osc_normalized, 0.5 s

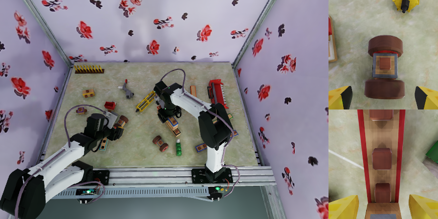R 292 -96 73, 0 1 -100, 55 -84 0, 52. L 249 189 61, 61 -32 -72, -48 -88 -1, 66. Camera -121 -44 912, 48 -3 -88, -2 -100 2

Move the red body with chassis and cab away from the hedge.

[-0.002, -0.003, -0.084, 0.000, 0.000, 0.000, -0.10, 0.000, 0.000, 0.000, 0.000, 0.000, 0.000, -0.43]
